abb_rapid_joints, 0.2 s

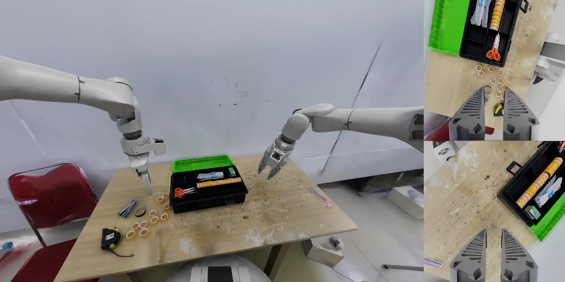R joints 16 -53 -103 -77 -12 25 55, 474 -240 132, 22 16 -96, 57 78 26, 42. L joints -47 52 130 -104 -54 60 -44, 348 288 187, 0 0 -100, -91 -41 0, 57. Base. Camera -120 26 672, 87 0 -50, -1 -100 -1
T_ROB_R: MoveAbsJ [16.1,-52.7,-102.5,-77.3,-11.9,25.5,55.1], vmax, fine, tool0;
T_ROB_R: g_MoveTo 42.3;
T_ROB_L: MoveAbsJ [-46.9,52.3,129.7,-104.1,-53.9,60.3,-44.2], vmax, fine, tool0;
T_ROB_L: g_MoveTo 57.0;
Set_base [0.0,0.0,0.0];

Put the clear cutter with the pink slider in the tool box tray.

T_ROB_R: MoveAbsJ [16.2,-55.9,-104.1,-72.5,-22.9,39.0,47.0], vmax, fine, tool0;
T_ROB_R: g_MoveTo 44.0;
T_ROB_L: g_MoveTo 58.4;
